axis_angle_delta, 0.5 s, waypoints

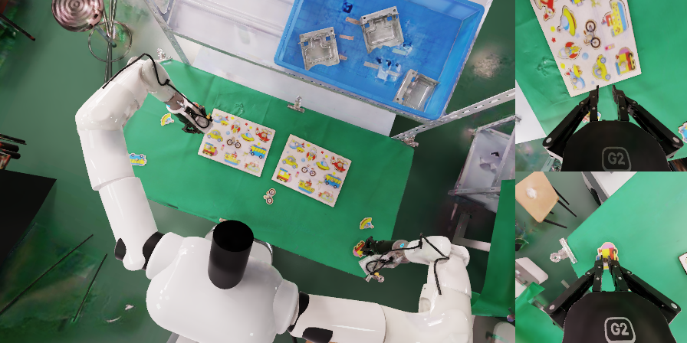R 172 -465 54, -22 9 -97, 57 82 -5, 11. L 389 316 54, -6 -23 -97, -96 26 -1, 30. Camera 205 -8 1233, 9 4 -100, 37 -93 -1

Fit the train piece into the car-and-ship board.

right position: 7.6 17.5 0.4; rotation: 0.18 0.07 0.98 36.0; gripper: 0.0
left position: -0.6 5.6 0.1; rotation: 0.94 -0.26 -0.22 4.1; gripper: 3.1
